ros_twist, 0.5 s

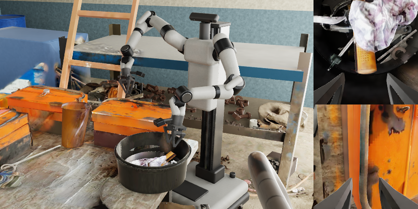R 334 -274 252, 29 38 -88, 86 30 41, 34. L 511 201 151, 27 -4 -96, -39 -92 -7, 58. Camera 1678 1152 887, -70 -63 -34, -67 75 0

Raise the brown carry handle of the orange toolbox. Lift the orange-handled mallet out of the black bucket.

right_twist: {linear: {x: 0.013, y: 0.024, z: -0.071}, angular: {x: 0.00, y: 0.00, z: 0.00}}
right_gripper: {position: 0.028}
left_twist: {linear: {x: 0.016, y: -0.002, z: -0.075}, angular: {x: -0.02, y: 0.04, z: 0.27}}
left_gripper: {position: 0.058}
